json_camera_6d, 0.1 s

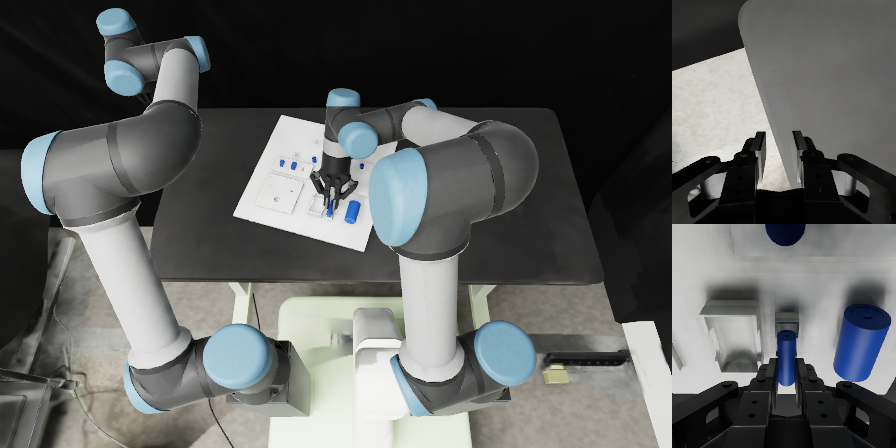R -13 -58 1124, -11 80 59, 96 25 -16, 13. L -490 -321 1183, 2 46 89, 95 26 -15, 21. Camera 1025, -2 -46 -89
{"right": {"position": [-0.013, -0.058, 1.124], "rotation": [0.272, -0.550, 0.790, 0.956, 0.246, -0.158], "gripper": 0.013}, "left": {"position": [-0.490, -0.321, 1.183], "rotation": [0.299, -0.851, 0.431, 0.954, 0.259, -0.150], "gripper": 0.021}}

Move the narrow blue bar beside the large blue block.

{"right": {"position": [-0.012, -0.057, 1.128], "rotation": [0.271, -0.551, 0.789, 0.956, 0.246, -0.157], "gripper": 0.000}, "left": {"position": [-0.490, -0.320, 1.183], "rotation": [0.299, -0.851, 0.431, 0.954, 0.259, -0.149], "gripper": 0.021}}
